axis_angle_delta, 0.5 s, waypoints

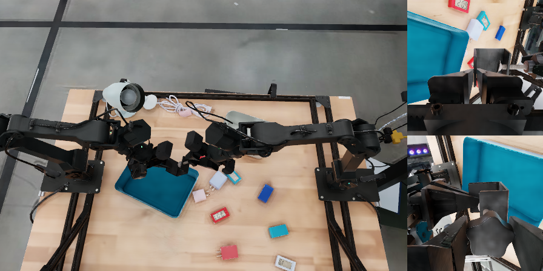R -7 52 238, 1 73 -69, -19 -67 -71, 36. L -11 134 187, -14 -70 -70, 1 -71 70, 4. Camera -302 10 1039, 42 2 -91, 3 -100 0

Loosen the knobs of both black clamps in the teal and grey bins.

right position: -0.1 -0.1 0.0; rotation: -0.02 -0.73 0.68 90.4; gripper: 2.2
left position: 0.4 0.0 0.1; rotation: 0.05 0.72 -0.70 9.3; gripper: 0.0
